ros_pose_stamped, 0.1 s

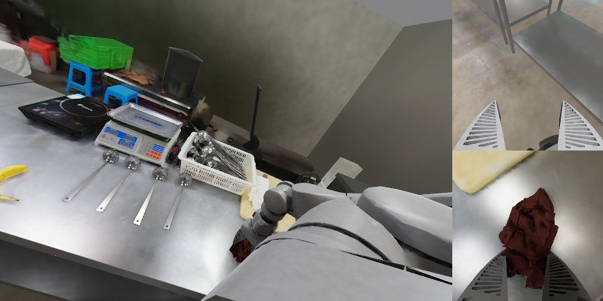R 121 -540 21, 0 -14 -99, -100 2 0, 77. L 447 231 -197, 52 1 -86, 0 -100 -1, 119. Base. Head -48 39. Camera 49 -22 636, 49 -74 -47, -65 -66 37
right_pose: {position: {x: 0.1209, y: -0.5395, z: 0.0205}, orientation: {x: 0.699, y: -0.712, z: 0.051, w: 0.049}}
right_gripper: {position: 0.0773}
left_pose: {position: {x: 0.4467, y: 0.2310, z: -0.1974}, orientation: {x: -0.963, y: 0.002, z: -0.269, w: 0.007}}
left_gripper: {position: 0.1188}
base: {forward: 0.0000, left: 0.0000, turn_left: 0.000}
head: {pan: -0.839, tilt: 0.682}

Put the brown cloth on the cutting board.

right_pose: {position: {x: 0.1200, y: -0.5404, z: 0.0206}, orientation: {x: 0.699, y: -0.712, z: 0.050, w: 0.050}}
right_gripper: {position: 0.0367}
left_pose: {position: {x: 0.4467, y: 0.2310, z: -0.1975}, orientation: {x: -0.963, y: 0.002, z: -0.270, w: 0.007}}
